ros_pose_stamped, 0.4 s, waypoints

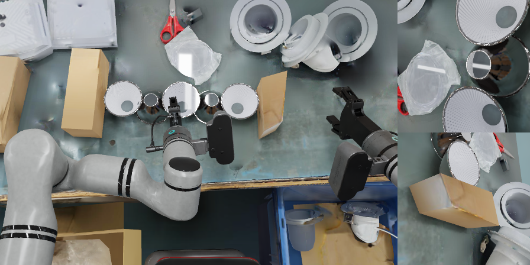R 409 -291 152, 74 20 -64, 66 1 75, 63. L 415 51 62, 60 9 -80, -79 -11 -60, 64. Camera 152 1 864, 27 -1 -96, 0 -100 1
right_pose: {position: {x: 0.4089, y: -0.2908, z: 0.1520}, orientation: {x: 0.608, y: 0.672, z: 0.356, w: 0.226}}
right_gripper: {position: 0.0629}
left_pose: {position: {x: 0.4148, y: 0.0509, z: 0.0616}, orientation: {x: -0.714, y: 0.624, z: -0.206, w: 0.241}}
left_gripper: {position: 0.0637}

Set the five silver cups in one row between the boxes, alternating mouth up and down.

right_pose: {position: {x: 0.4091, y: -0.2908, z: 0.1521}, orientation: {x: 0.609, y: 0.672, z: 0.356, w: 0.226}}
right_gripper: {position: 0.0642}
left_pose: {position: {x: 0.4110, y: 0.1025, z: 0.1357}, orientation: {x: -0.723, y: 0.655, z: -0.189, w: 0.115}}
left_gripper: {position: 0.0641}
